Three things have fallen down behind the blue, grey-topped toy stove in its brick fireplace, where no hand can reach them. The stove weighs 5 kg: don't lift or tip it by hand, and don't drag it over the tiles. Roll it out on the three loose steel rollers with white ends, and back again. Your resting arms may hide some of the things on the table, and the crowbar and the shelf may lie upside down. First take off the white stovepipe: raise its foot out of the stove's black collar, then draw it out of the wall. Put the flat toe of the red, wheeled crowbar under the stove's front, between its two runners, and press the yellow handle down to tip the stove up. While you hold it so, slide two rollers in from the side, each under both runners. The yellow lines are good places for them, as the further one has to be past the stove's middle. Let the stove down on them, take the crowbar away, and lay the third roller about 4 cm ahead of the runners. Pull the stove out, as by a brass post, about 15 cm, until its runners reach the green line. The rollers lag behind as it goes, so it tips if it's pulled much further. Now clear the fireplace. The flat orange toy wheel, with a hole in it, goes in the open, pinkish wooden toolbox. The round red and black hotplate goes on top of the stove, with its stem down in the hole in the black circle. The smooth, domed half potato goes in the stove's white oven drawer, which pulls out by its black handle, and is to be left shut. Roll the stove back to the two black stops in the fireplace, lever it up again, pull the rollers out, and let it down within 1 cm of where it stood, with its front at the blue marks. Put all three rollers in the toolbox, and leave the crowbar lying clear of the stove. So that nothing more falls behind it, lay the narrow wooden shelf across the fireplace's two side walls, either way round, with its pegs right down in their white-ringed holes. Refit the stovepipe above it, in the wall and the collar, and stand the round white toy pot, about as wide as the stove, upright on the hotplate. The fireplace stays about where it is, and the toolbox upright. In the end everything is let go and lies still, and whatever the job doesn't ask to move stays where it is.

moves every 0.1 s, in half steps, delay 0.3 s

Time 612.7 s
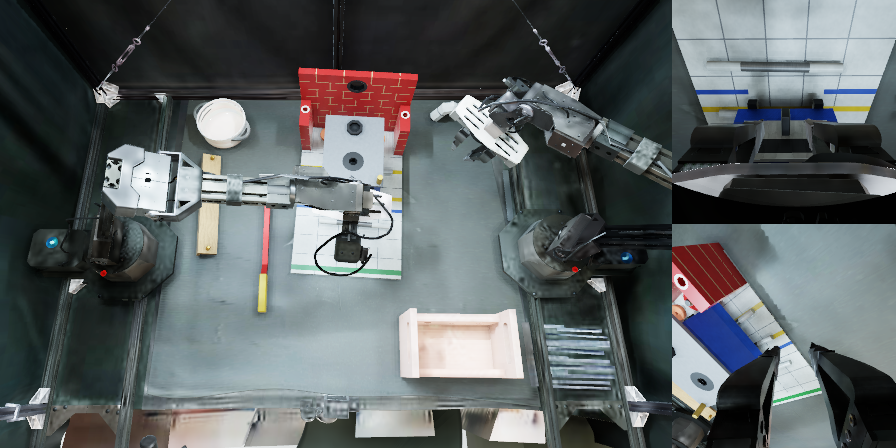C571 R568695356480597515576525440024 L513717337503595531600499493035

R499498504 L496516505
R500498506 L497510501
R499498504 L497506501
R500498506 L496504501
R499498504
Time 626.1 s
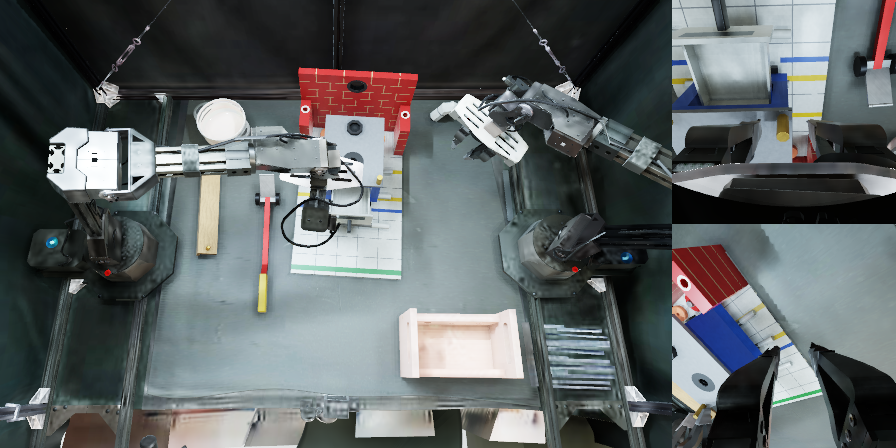C571 R568695357480597516576525441025 L499704346502597525600500492040

L503512497499500502491
L501512498499498504490
L501512498499500504490
L503512499
L503510499
L503510499
L503510499
L503510499
L503510499
L502510501
L503510499
L503510499
L503510497
L503510499
L503510499
L503510499
L501504485500500500490
L501500473
L500500458
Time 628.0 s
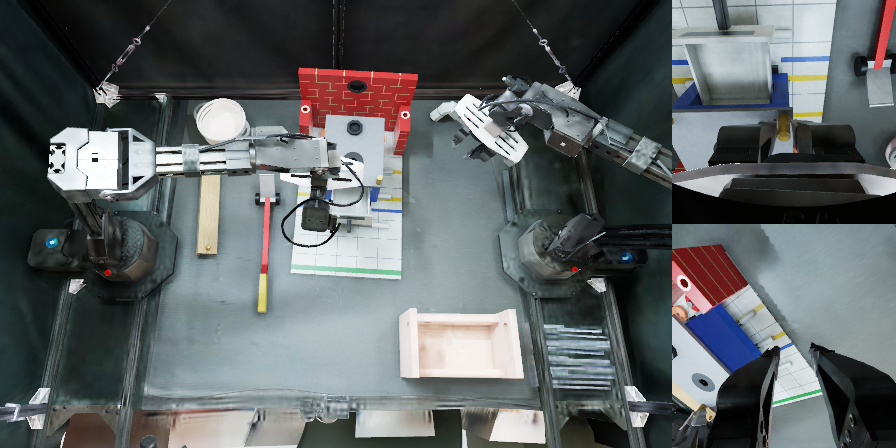C571 R568695357480597516576525441025 L499704346502597525600500492011

L498500446
L496500433
L499498427
L497500427
L497500431
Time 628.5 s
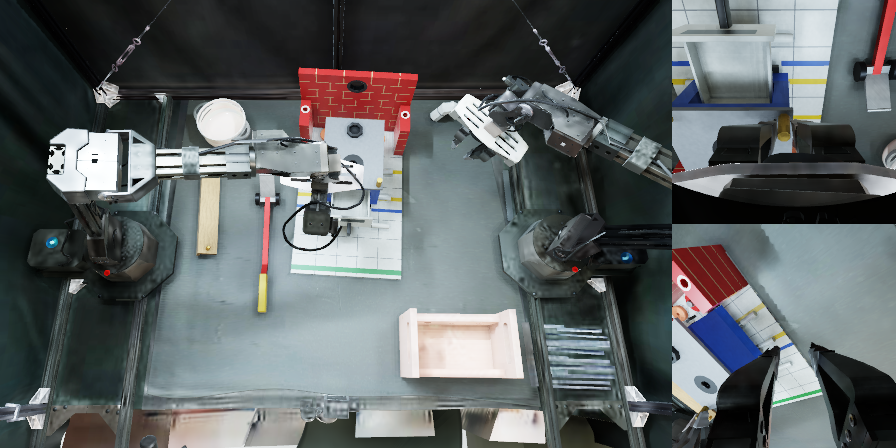C571 R568695357480597516576525441025 L499704342502597526600499494011

L496500435
L494502439
L494500439
L495500437
L496500435
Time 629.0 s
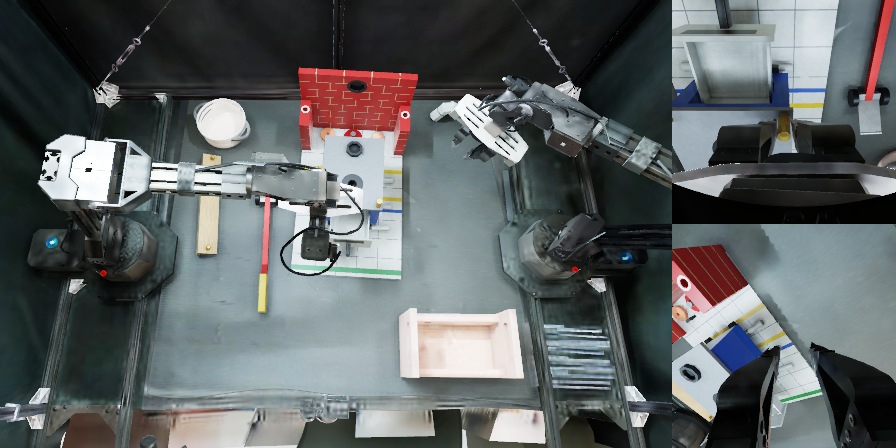C571 R568695357480597516576525441025 L499704331502597526600500493011

L495500437
L495502437
L495500437
L498500435
L500502436
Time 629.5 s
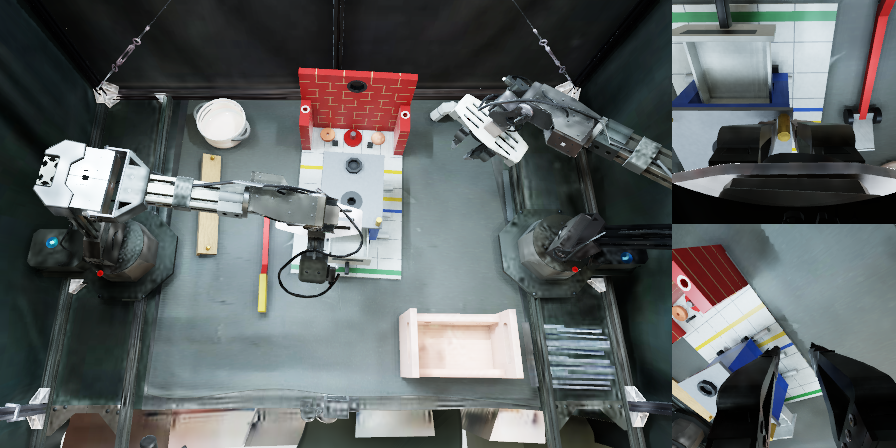C571 R568695357480597516576525441025 L498704322502597526600500493011

L499504442
L500506447
L500506460
L502504471
L503506480
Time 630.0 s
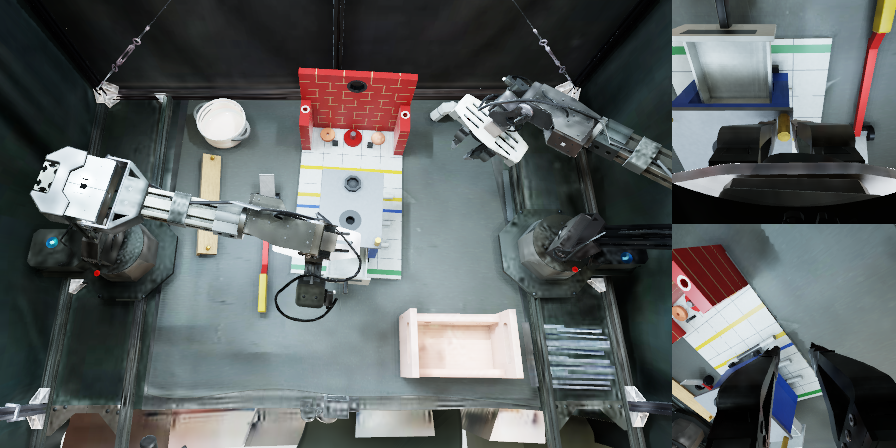C571 R568695357480597516576525441025 L497704311502597526600500493011

L503506486
L502504488
L502504488
L503504491
L502504488
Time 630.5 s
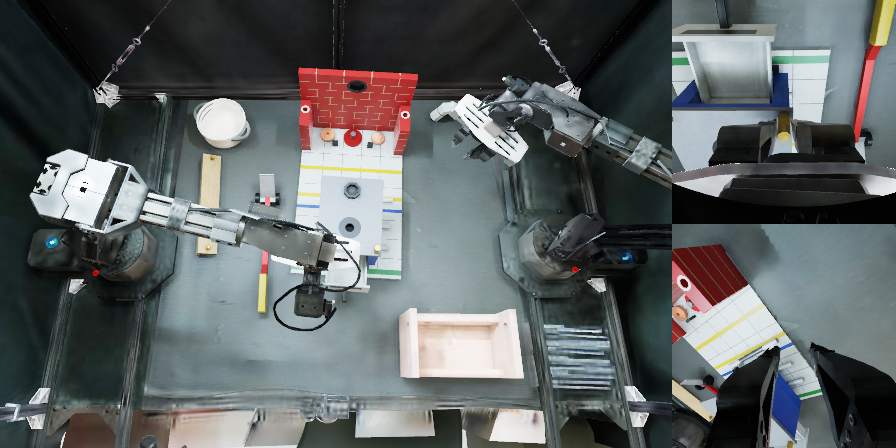C571 R568695357480597516576525441025 L497704309502597526600499493011

L503504486
L502506488
L502504488
L502504488
L502504488
L502504488
L504506489
L502506488499502502539
L502504488499502502539
L503502491498502499530
L504496495499502497510
L504498495
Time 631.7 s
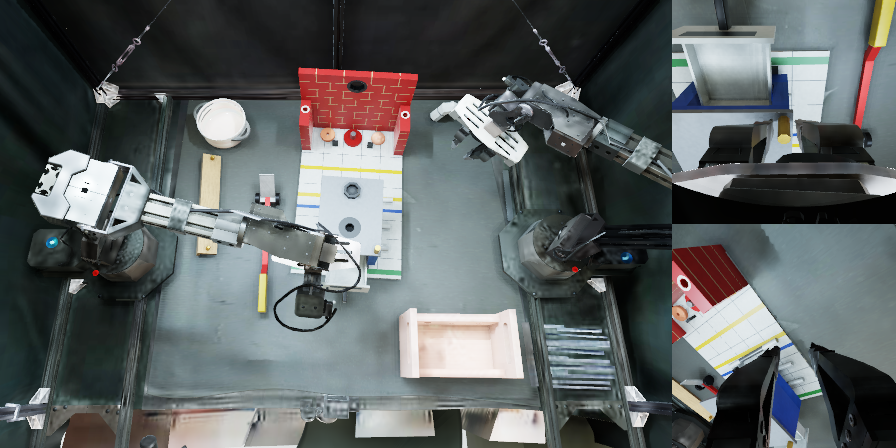C571 R568695357480597516576525441025 L497705308501597526600501493038

L502496494
L501496496
hold
L501496496
L501498496
L501496496
L500478494
L501460490
L502438494499502496500
L500424500499504496500
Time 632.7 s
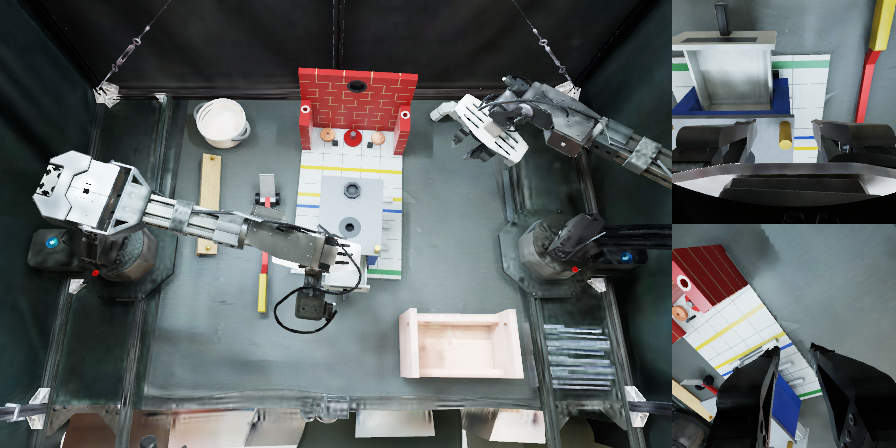C571 R568695357480597516576525441025 L497704308501597525600501492048

L507434547498516495500
L516452593496526494500
L528480635495526496500
L536496653495522496500
L544504650496520494500
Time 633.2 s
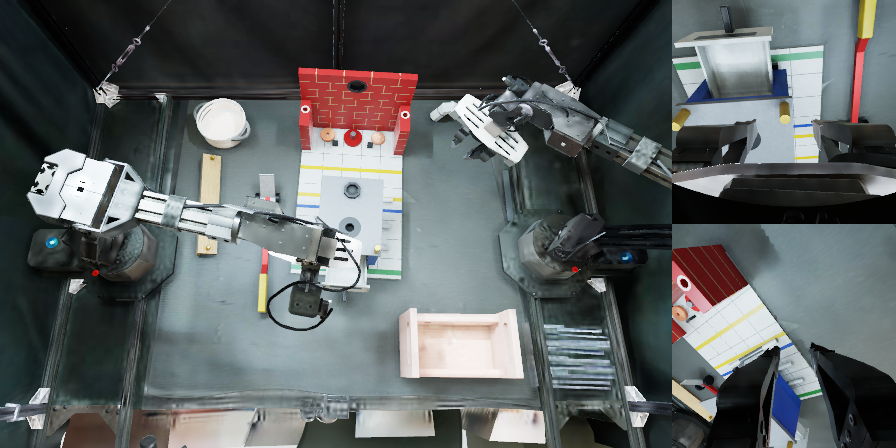C571 R568695357480597516576525441025 L498695312503597524598501480048

L548516645498516495500
L547522640499506496500
L550526639
L546536640503490497500
L542544638505482498500
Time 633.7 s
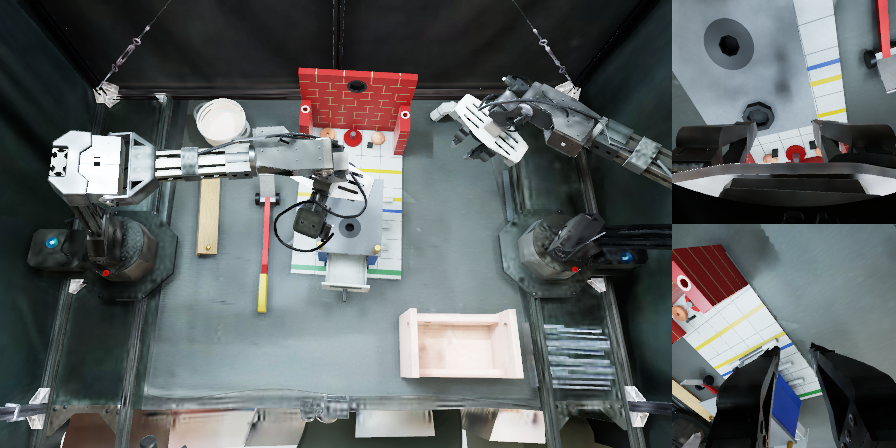C571 R568695357480597516576525441025 L506696341508598520594499466048

L534552631505474498500
L526556622505470498500
L514558603505470498500
L507556587507472498500
L502546565506480496500
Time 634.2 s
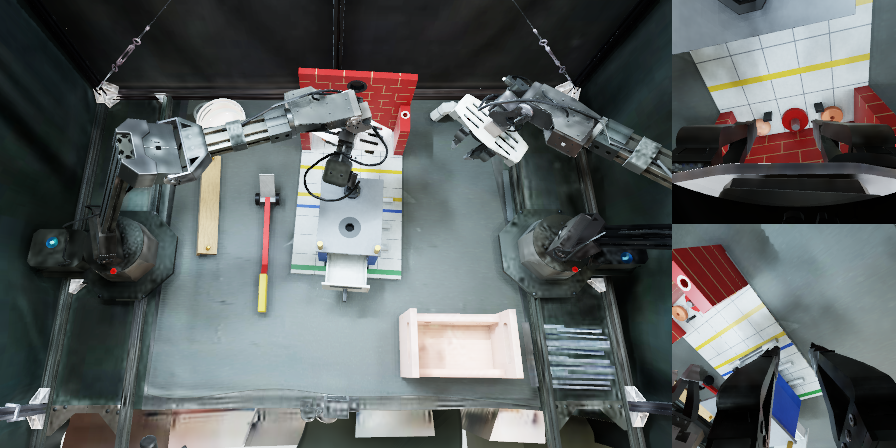C571 R568695357480597516576525441025 L515707369506597522597499475048

L501538551506484496500
L498528535503490497500
L496522522503494499500
L498508512
L495502507
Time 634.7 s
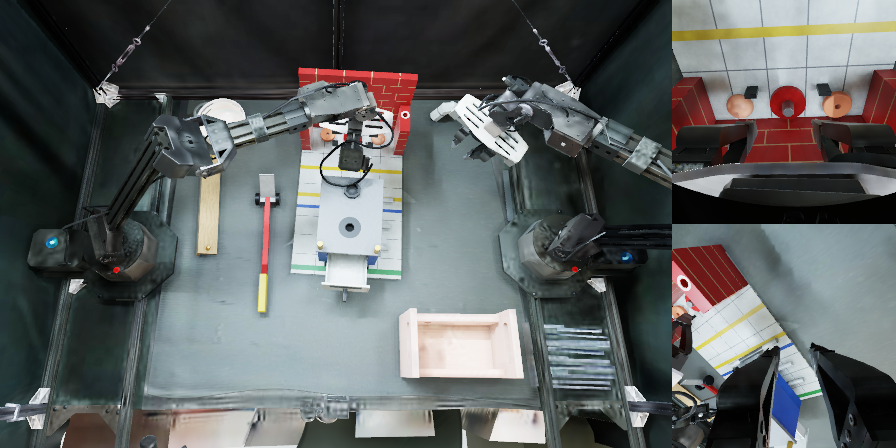C571 R568695357480597516576525441025 L516721384503597526600500491048

L494498504
L494498506
L495498507
L494498506
L494498506
L495494507
L494496506
L495496507
L494494506
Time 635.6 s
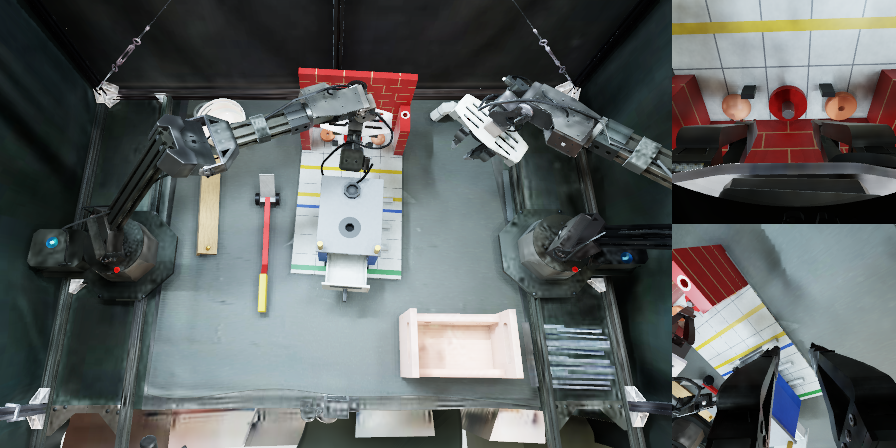C571 R568695357480597516576525441025 L517723385503596526600499491048

L495494509
L496494505
L494502511500496500486
L495508515500496500486
L496516522500496500492
L499514527
L498520525
L495524519
L497524514
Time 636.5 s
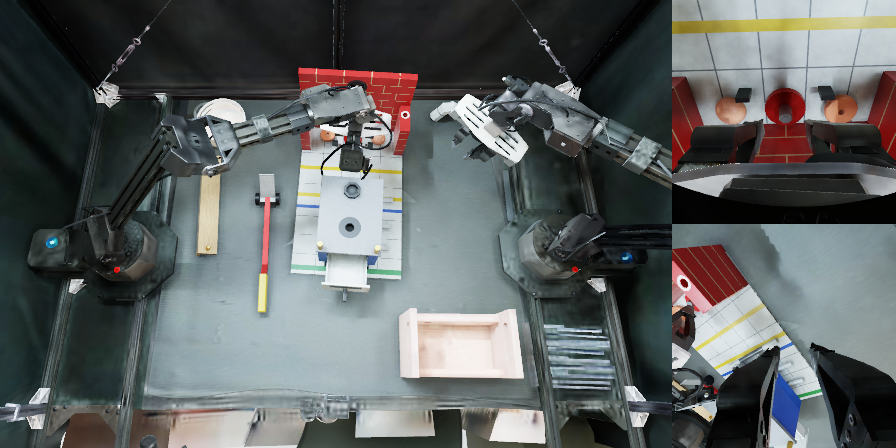C571 R568695357480597516576525441025 L516727387501597526600501492035

L493526513
L494518511
L493512508
L493504508
L493500508
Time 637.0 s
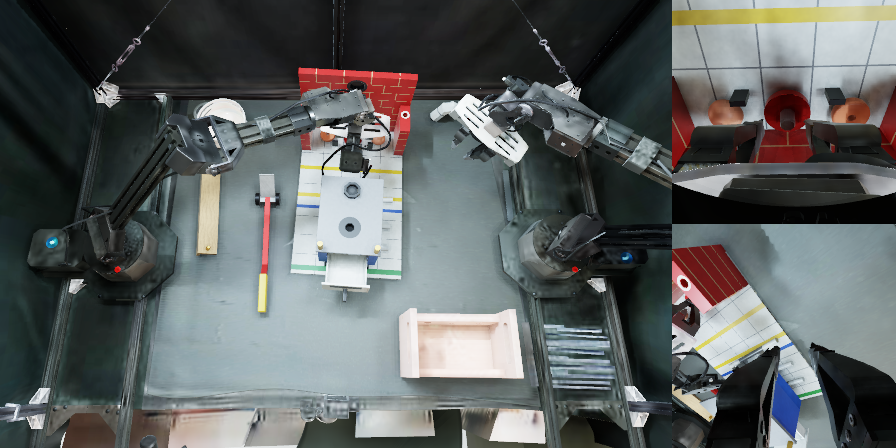C571 R568695357480597516576525441025 L516732388503597526600499492035

L492498510
L495498509
L494498506
L495496507
L493494508
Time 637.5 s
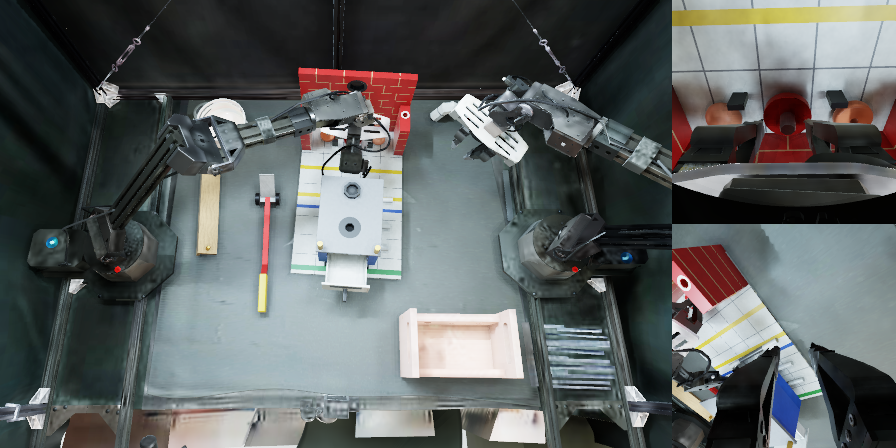C571 R568695357480597516576525441025 L516733388503597526600499492035

L495494509
L494496506
L495494507
L495494507
L495496507
L493496508
L495494509
L496494505
L496494505
L497494503500498500466
L494496504499498502466
L498494506500498500479
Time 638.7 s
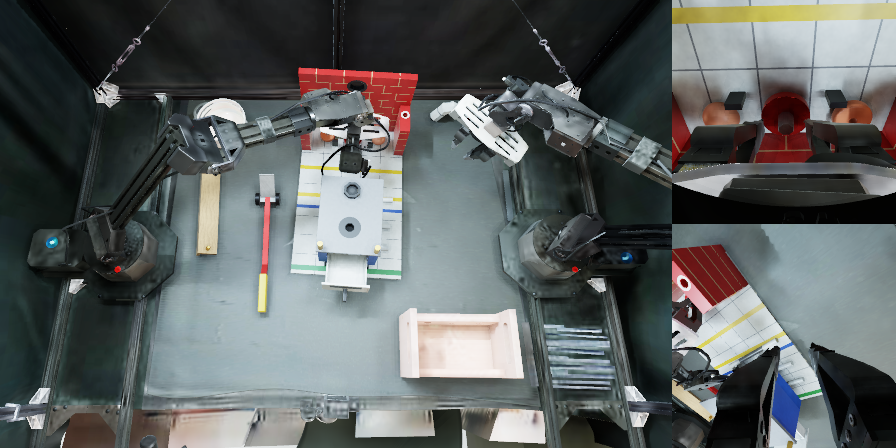C571 R568695357480597516576525441025 L516733389502597526600500492035

L498494506500498500488
L498496506500498500488
L500494506501498498488
L500494506
L498496506
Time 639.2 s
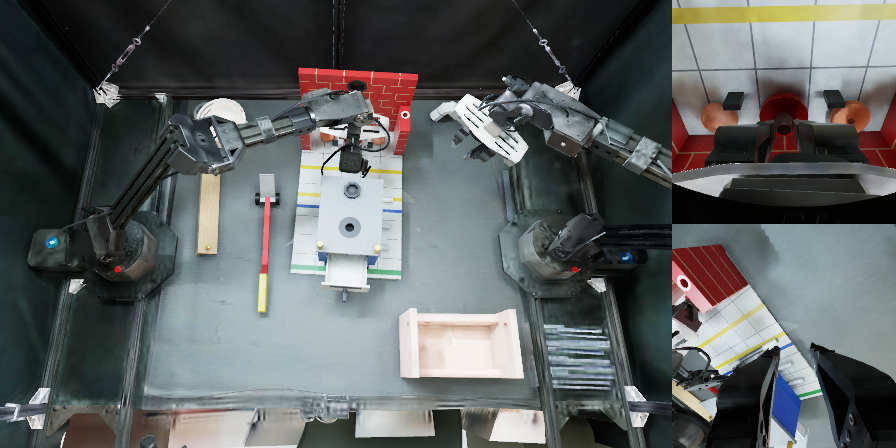C571 R568695357480597516576525441025 L516733389501597526600501493014

L500494506
L498494506
L498494506
L498494506
L499496504
L498494506
L498492506
L498494506
L498494506
L498494506
L499496504
L499496504
L498494506
L499494504
L498494506
L499494504
L498494506
L498494506
L498494506
R502500501500500500538 L501476504
R501500503500500500538 L504458506504498495490
R500500500500498500525 L504452506
R500500500500498500506 L507446505502500494490
L508436503503500492490
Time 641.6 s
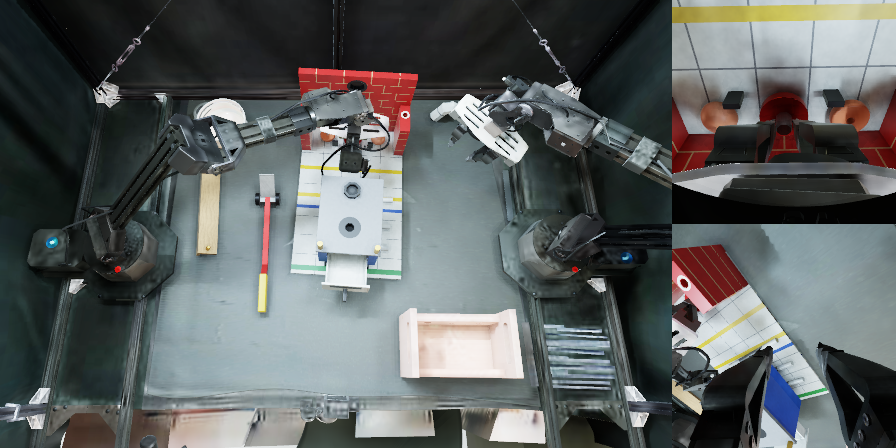C571 R568695357480597516576525441056 L515733389501597525600501493014

L508434503503500492490
L508432503503500492490
L508432501503502492490
L509432499505502493490
L510434497505502493490
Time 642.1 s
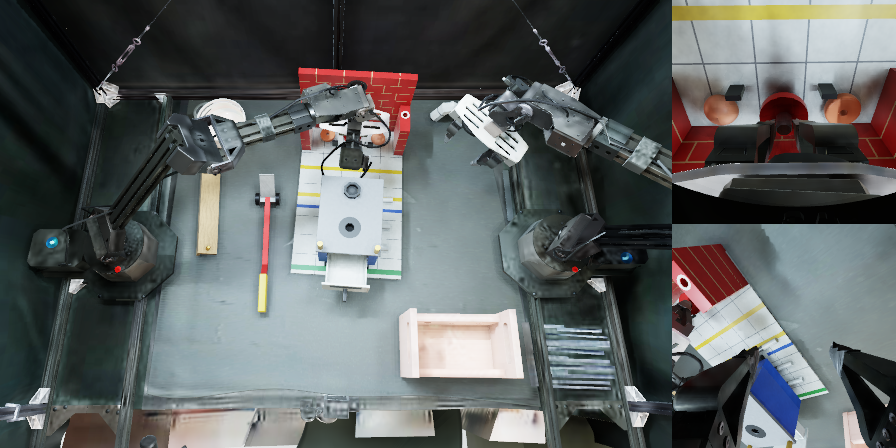C571 R568695357480597516577525441062 L515729389500597525600502494014

L510432497505502493490
L509434493503502492490
L510426491513510492490
L508418488524516492490
L511400470543526494490
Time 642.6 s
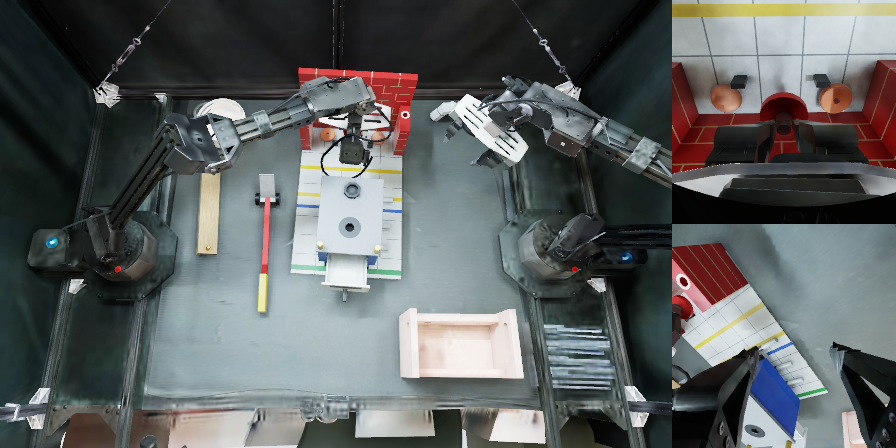C571 R568695357480597516577525441062 L515723389500597525600502494014

L513386452556532499490
L515376429566538505490
L513374416571538510490
L508382407572538517490
L503386403574538520490
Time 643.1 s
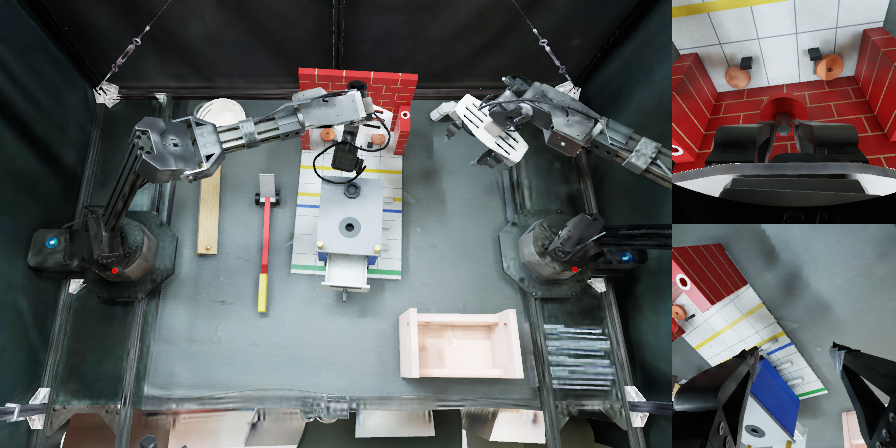C571 R568695357480597516577525441062 L516708384505588548598505479014

R489484490 L499392397573538522490
R478472479 L496396392573540522490
R457448461497496501500 L494402385573540522490
R440430447497492503500 L494406381574540520490
R428412434490476511500 L490410375575540516490
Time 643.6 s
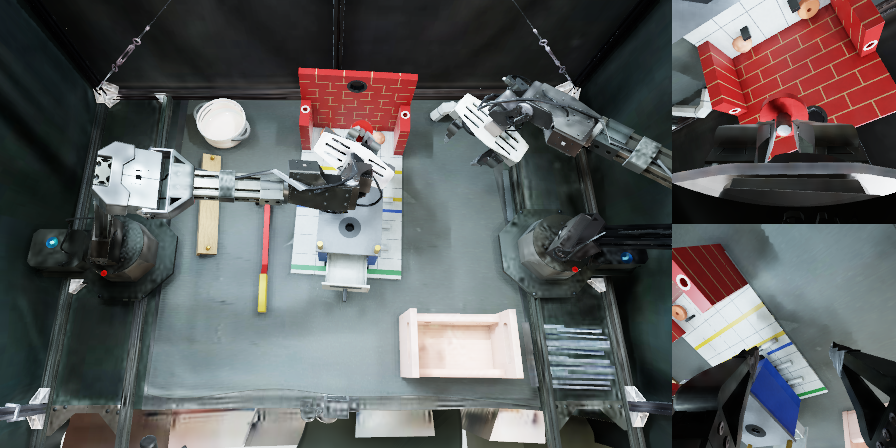C571 R567693356481597516576525440062 L518686360516550585583540461014

R420400427484460520500 L488412373576540512490
R419392424479448529500 L487418370575538506490
R418392422476444536500 L485422369574536501490
R413394418477440545500 L486438380572532496490
R411394415478438549500 L489448390566528494490
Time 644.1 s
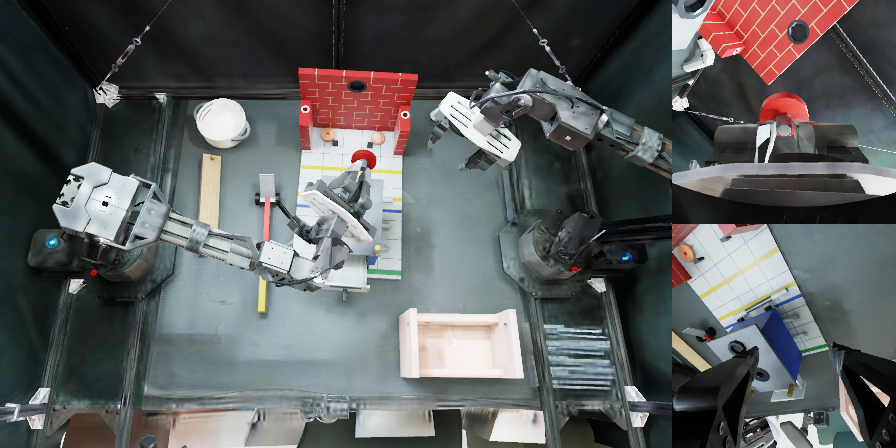C571 R552675343470595502585528455062 L516671333540505592564570469014

R413406418481442553500 L488458409558520491490
R415416416483446553500 L490470422553514489490
R423442425487456548500 L491480437539510491490
R430464428487462542500 L492486450531508492490
R444484442490474533500 L494490470518506496490
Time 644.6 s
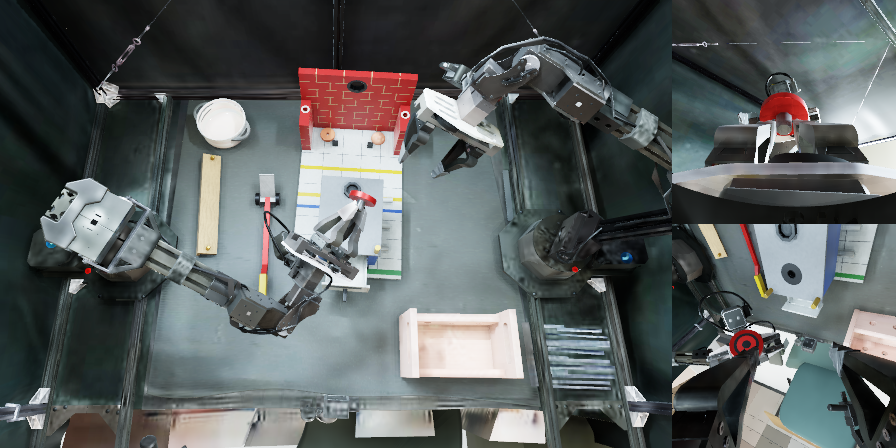C571 R535657328447580472585551486062 L514662314554467577563577489014

R456496452492482523500 L498498482511504500490
R472504466495490513500 L498500487506502500490
R483508477497494508500 L498500489
R493504483497496503500 L500502489
R498506487 L500498489
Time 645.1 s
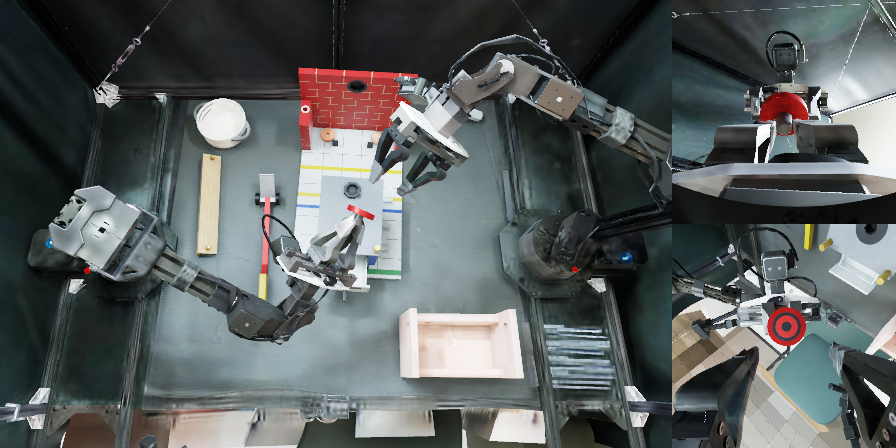C571 R522652317437562454570571500062 L513659308555454570566575498014

R500502487 L499500491
R501502490 L499500491
R501502490 L499500491
R501502490 L499500491
R501502490 L500500489
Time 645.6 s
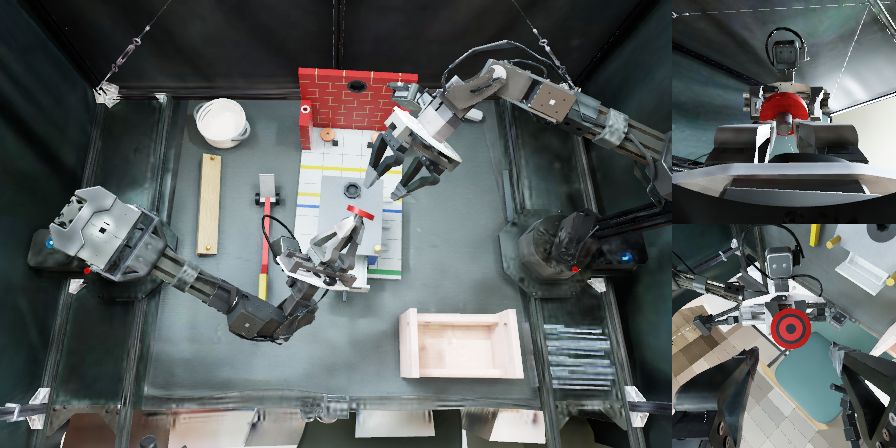C571 R520653316436561452569572500062 L513660308555454570566575498014

R501502490 L499500491
R501500490 L500498489
R501502490 L499500491
R501502490 L499500491
R501500490 L499500491
R501498490 L499500491
R501500490 L499500491
R500500494 L500500489
R503500492 L499500491
R502500494 L499500491
R501500496 L499500491
R502498494 L499500491
R501498496 L499500491
R497502490499498504500 L500498489
R491508484 L499500491
R487514478496498505500 L500500489
R483518477494498504500 L500500489
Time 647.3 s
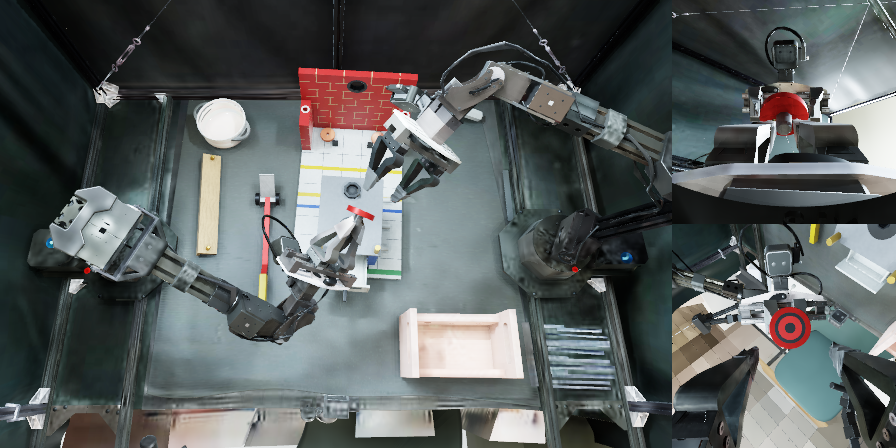C571 R520653315436560452569573500062 L513660308555454570566575498014

R479520475 L499500491
R478522477 L499500491
R478520477 L499500491
R481514481 L499500491
R488514487 L500500489
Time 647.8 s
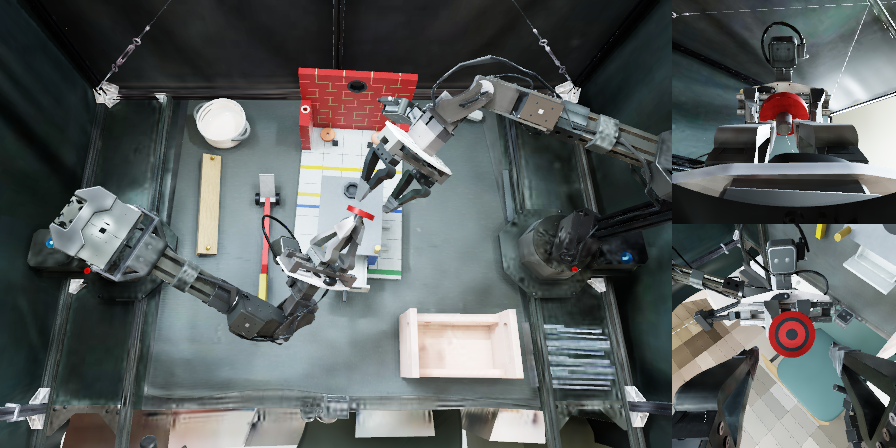C571 R517657311435557450567574499062 L513660308555454570566575498014

R493508491 L499500491
R496506494 L499500491
R498504495 L499500491
R499500496 L499500491
L500500489
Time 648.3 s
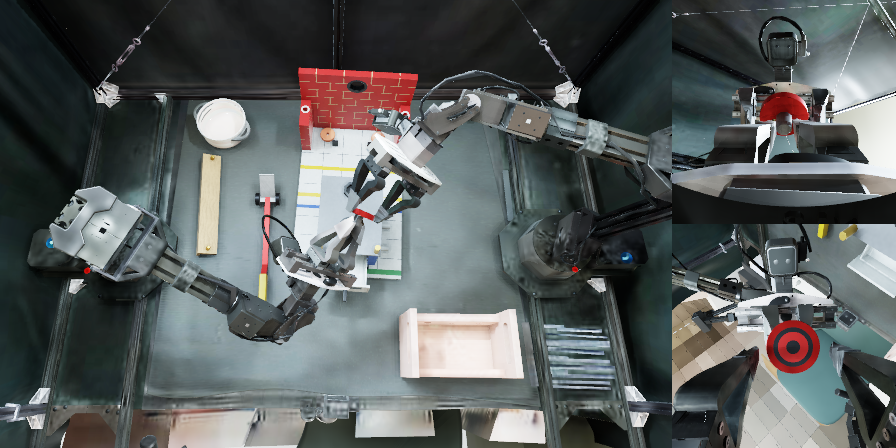C571 R514659309435557450567574499062 L513660308555454570566575498014

L499498491
L499500491
L497498490
L499500491
L499500491
L499500491
L500500489
L499500491
L499498491
L500500489
L499498491
L499500491
L499500491
R499498504 L499500491
R497496509 L500500489
R499498510 L500500489
R496494511 L500500489
R495494513 L499500491
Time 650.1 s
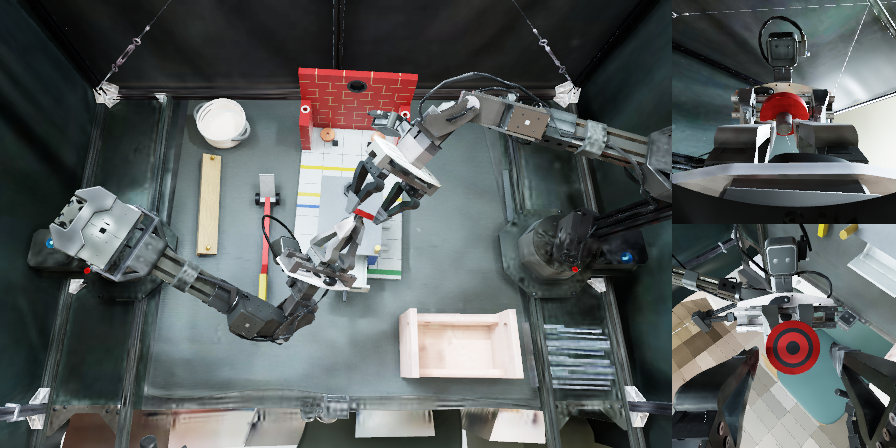C571 R514660308436557449567574499062 L513660308555453570566575498014

R497492509 L499500491
R497490509 L498500493
R494492511 L498500493
R495490509 L498502493
R496490511 L499500496
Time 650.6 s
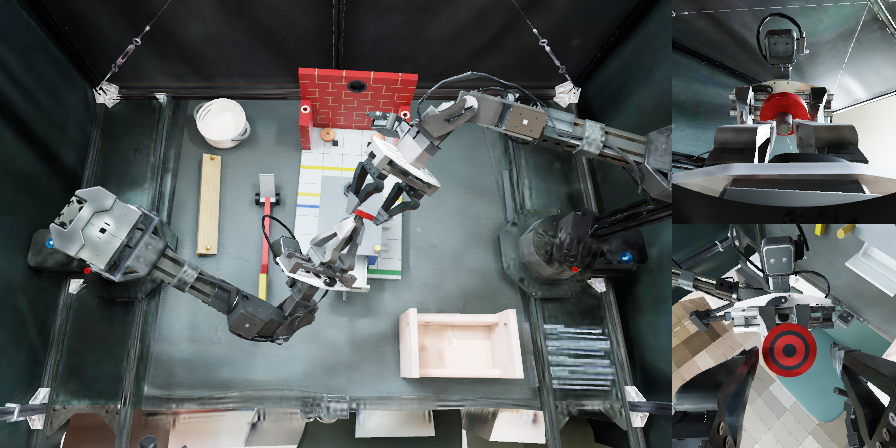C571 R514660308437558449568574499062 L513659307555453569566575499014

R497492509 L499500496
R497490509
R496490511
R497490509 L499500496
R495490509 L499500496
R496490511
R497490509
R496490511
R497492509501502503460
R496490511501502503460
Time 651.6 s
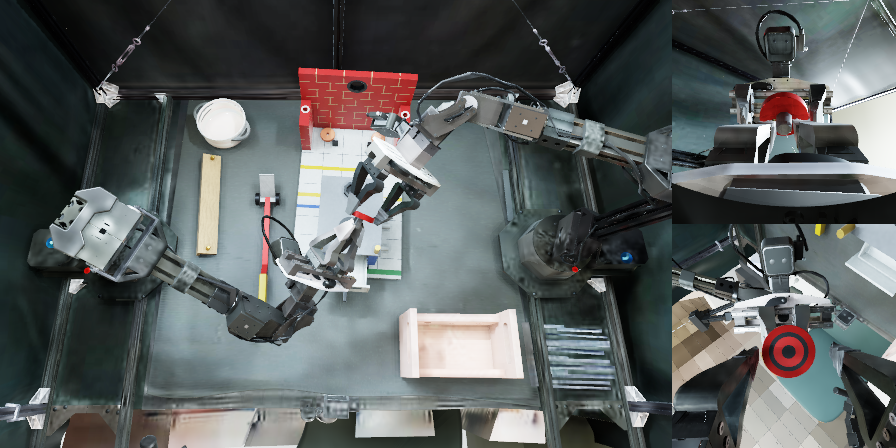C571 R514660308437558448568573499062 L513660306555452568566575499014

R497492509501502503460
R499494510501500503460 L497496501
R499494510502500501460 L498496499
R499494510504502501460 L498496499
R500496511 L498496499
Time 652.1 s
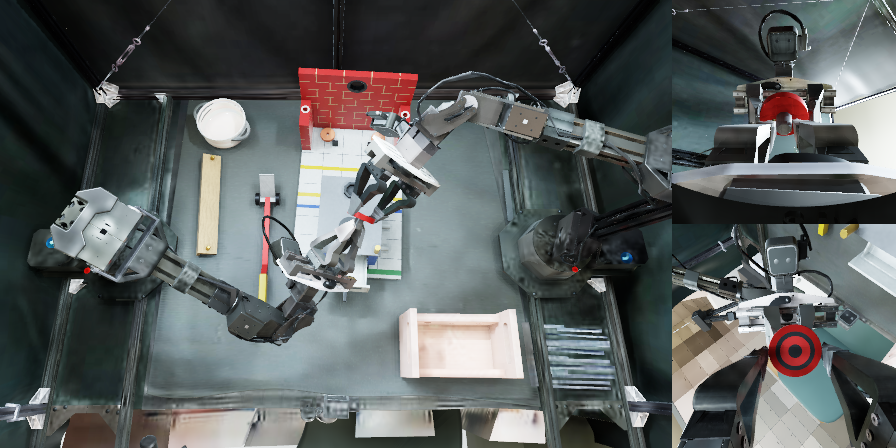C571 R514660308436557449567574498045 L513660306556453568565576499014

R499494510
R499494508 L498496499
R501494509 L498496499
R499494510 L498496499
R501494509
R499494510
R501492509 L498496499
R501496509
R499494508 L498496499
R501494509
R501494509
R499494508 L498496499
R501494509 L500496500499502497522
R501494509 L500498500499502497522
R500494506 L499498497500502500517
R499492508 L502500501
R500492506
R498492506 L503502503
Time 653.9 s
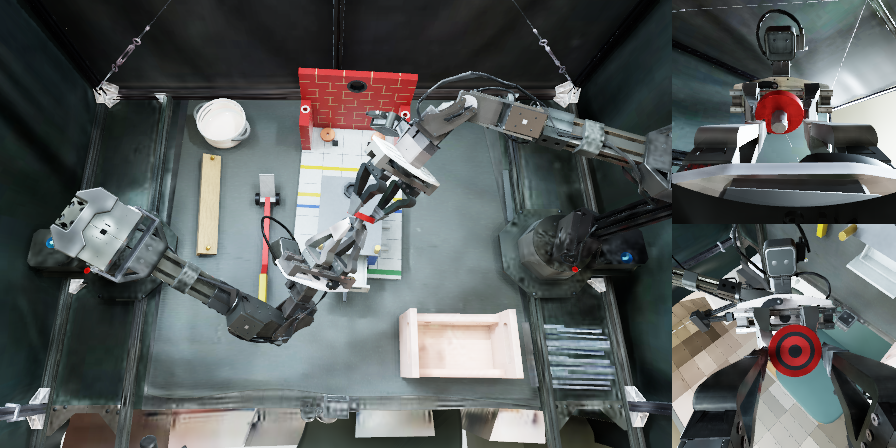C571 R514660308436558449567574499045 L513659306555452568566575499034

R498492506 L503500503
R499492508 L503500503
R499490508 L503500503
R499492508 L503500503
R499492508 L503500503
R499492508 L496506499
R499492508 L490514486497500501500
R498492506 L478524473
R499492508 L472534460
R509478512501500504490 L459544454476502506500
R517466517 L447544451456502510500
R528464529519494511490 L438542454436502511500
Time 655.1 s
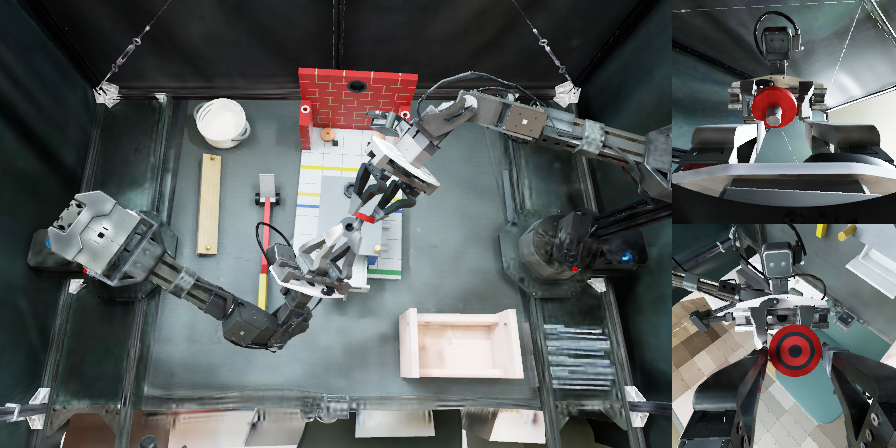C571 R514660308436558449567574499045 L509661302554452569567574499034

R533468539540488514490 L431536462424500511500
R523490536558480517490 L433532474418494511500
R510508527566474517490 L435528479416490510500
R495534519569468514490 L438528482416486510500
R487550512571466510490 L438526482418484511500
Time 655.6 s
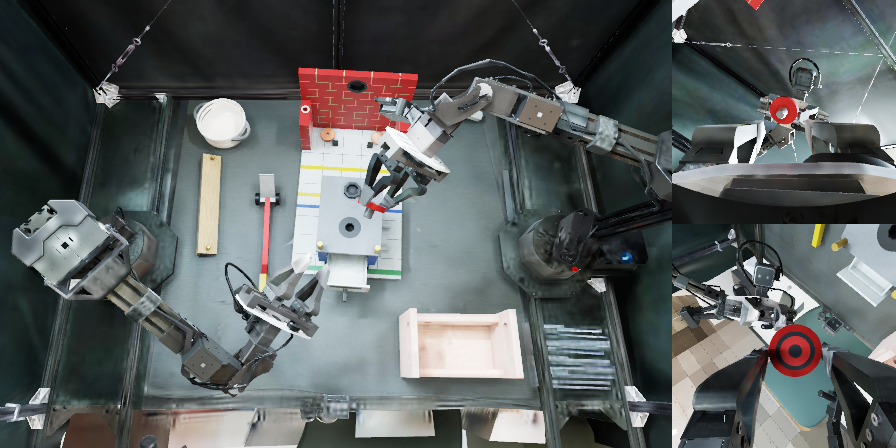C571 R519658314437563455563576518045 L494670292556489582562572468034

R481556510570464506490 L440524485418480511500
R481562512569462503490 L442520485420476510500
R479566512568460499490 L442520485421472512500
R480568510569460497490 L442518483421470512500
R480576508568458495490 L443516486423464513500
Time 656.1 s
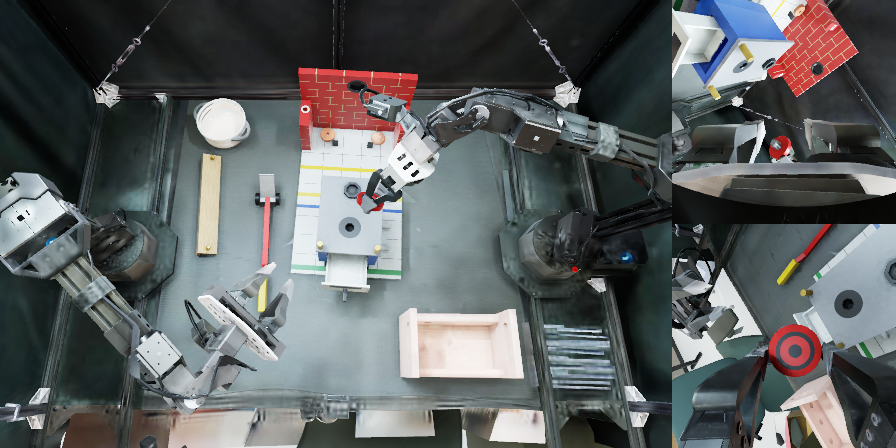C571 R517666317440575473547560565045 L481674289544538581563552442034

R480580508567456492490 L444514484424462515500
R485584507557460491490 L447516483427460519500
R487584506548466490490 L447512481429458519500
R492574506530478494490 L449514482434456523500
R496564505517490495490 L451514482438456525500
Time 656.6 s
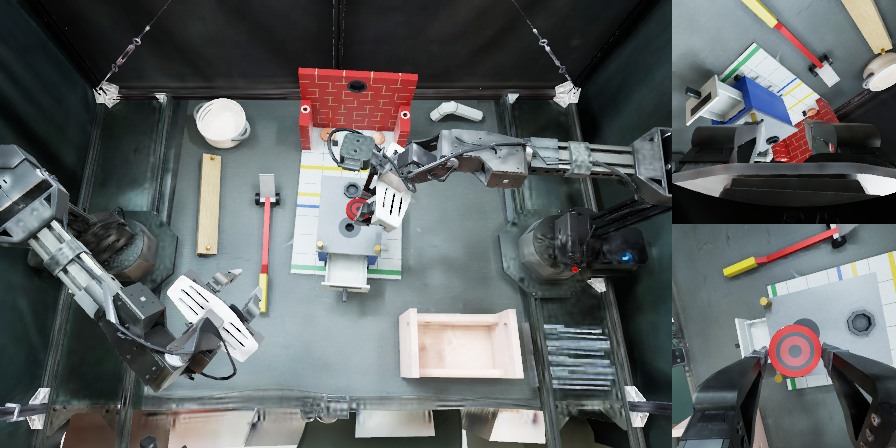C571 R513684319449586497517513598045 L465678286516584552575524439034

R499552504507496498490 L466510483444460525500
R499542502 L476508485451464523500
R501528498 L489508490469476514500
R498518499 L496506492483488505500
R500510500 L503506492491494501500
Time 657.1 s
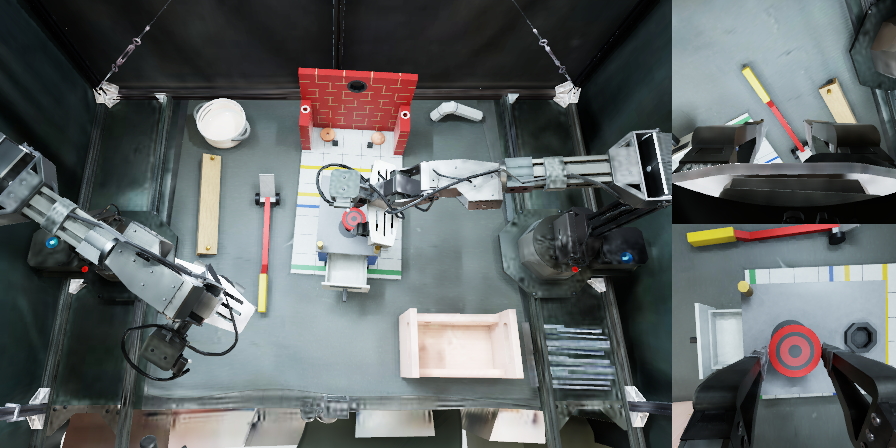C571 R512696319452587504508500600045 L455680284490598518587517453034

R500504500 L505506493496494501500
L506504494496494499500
L508504496
L506506496
L508504496
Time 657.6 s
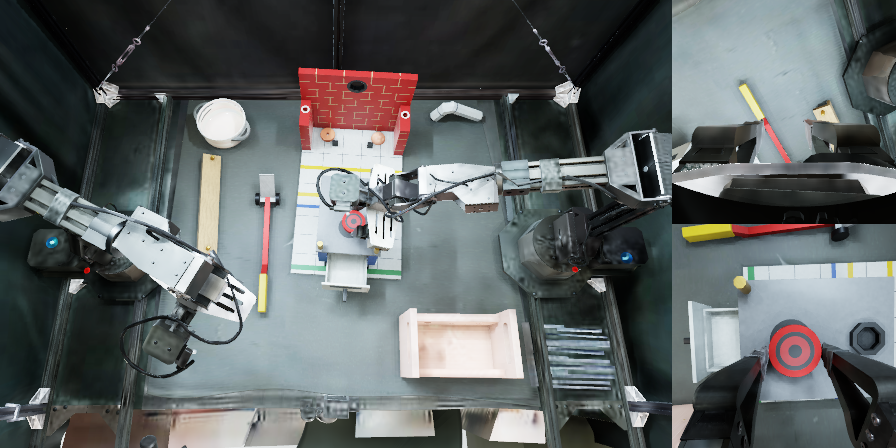C571 R512699319452587504507499600045 L454680284485598509589518458034

L508504494
L508506496
L508504496
L508504496
L508504494
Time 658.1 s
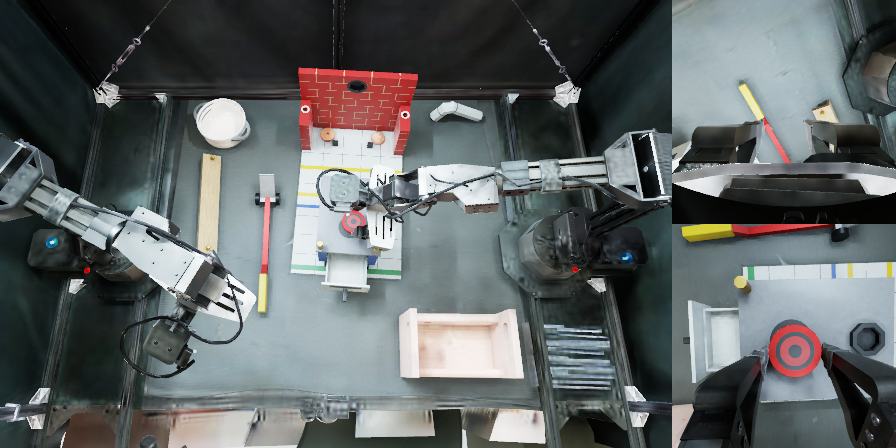C571 R512699319452587504507499600045 L454680284485598509589518458034

L506504494
L508506496
L508506494
L508504496
R491502501496502499490 L508504496
R483500505493502495490 L508506496
R485504505495502496490 L508504494
R491508507 L508504496
R493512508 L508506496
R495516507 L508504494
R498520506 L508506496
R499518504 L508504494
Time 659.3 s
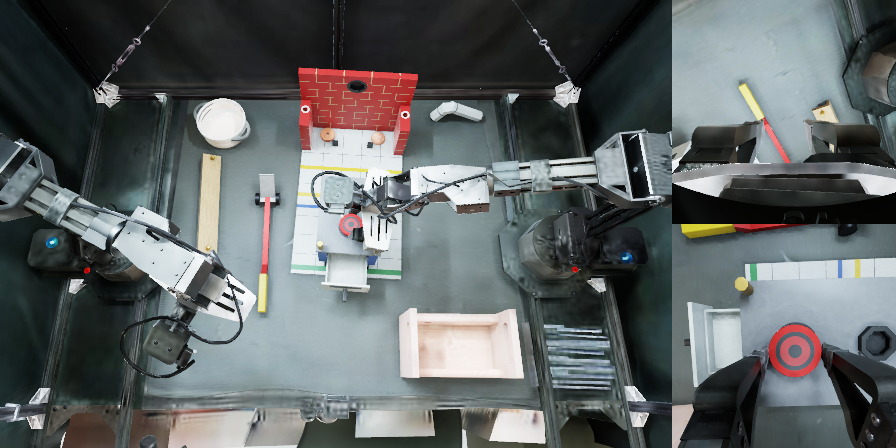C571 R511701319454589502507501600045 L454680284485598509589518458034

R501516504 L508504496
R499508504 L508506496
R499504504 L508504496
R501502504 L508506494
R501502504 L508506494
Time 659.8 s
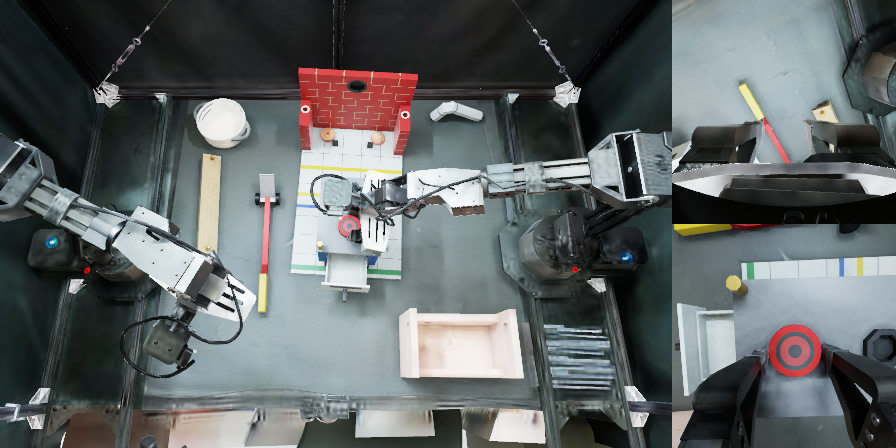C571 R511705319454589502507501600045 L454680284485598509589518458034

R501502504 L508506496
R501504504 L508504494
R501504504 L508504496
L508504494
L510504495
R501504504 L508506496
R501502504 L508504496
L508504496
R501502504 L508506496
L508504496
R499500504498502499514 L508504494
R499500504498502499511 L508504494
R499502502498500499509 L508506496
L508506496
L508504494
